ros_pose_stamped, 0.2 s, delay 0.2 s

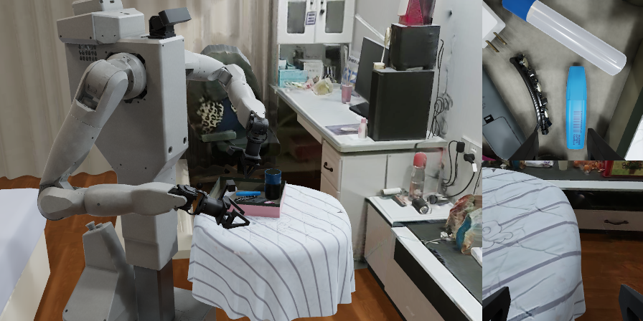R 455 -170 123, 77 48 -42, 53 -85 -1, 77. L 319 244 105, -20 -11 -97, -44 90 -1, 34. Camera 964 -1594 876, -32 88 -34, 94 34 0
right_pose: {position: {x: 0.4547, y: -0.1701, z: 0.1232}, orientation: {x: -0.812, y: -0.228, z: -0.516, w: 0.150}}
right_gripper: {position: 0.0773}
left_pose: {position: {x: 0.3193, y: 0.2437, z: 0.1052}, orientation: {x: 0.226, y: -0.967, z: 0.031, w: 0.113}}
left_gripper: {position: 0.0336}

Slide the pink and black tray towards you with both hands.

right_pose: {position: {x: 0.4670, y: -0.1339, z: 0.1262}, orientation: {x: -0.782, y: -0.338, z: -0.482, w: 0.206}}
right_gripper: {position: 0.0725}
left_pose: {position: {x: 0.3157, y: 0.2908, z: 0.1027}, orientation: {x: 0.120, y: -0.988, z: 0.013, w: 0.095}}
left_gripper: {position: 0.0332}
